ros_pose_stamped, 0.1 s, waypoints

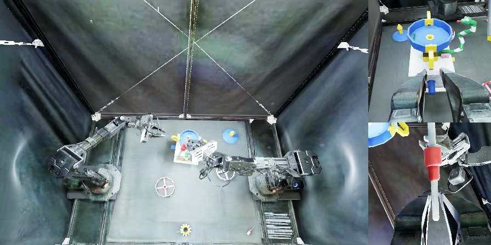R 111 2 380, 57 66 -49, -54 75 39, 9. L 210 122 249, -13 -92 -38, -99 13 2, 17. Camera -230 48 1236, 46 -3 -89, 0 -100 3
right_pose: {position: {x: 0.1110, y: 0.0024, z: 0.3798}, orientation: {x: -0.170, y: 0.846, z: 0.309, w: 0.399}}
right_gripper: {position: 0.0091}
left_pose: {position: {x: 0.2101, y: 0.1220, z: 0.2485}, orientation: {x: 0.554, y: -0.620, z: 0.361, w: 0.423}}
left_gripper: {position: 0.0169}

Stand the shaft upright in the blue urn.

right_pose: {position: {x: 0.1576, y: -0.0036, z: 0.4012}, orientation: {x: -0.202, y: 0.832, z: 0.271, w: 0.439}}
right_gripper: {position: 0.0000}
left_pose: {position: {x: 0.2099, y: 0.1212, z: 0.2488}, orientation: {x: 0.553, y: -0.621, z: 0.362, w: 0.422}}
left_gripper: {position: 0.0163}
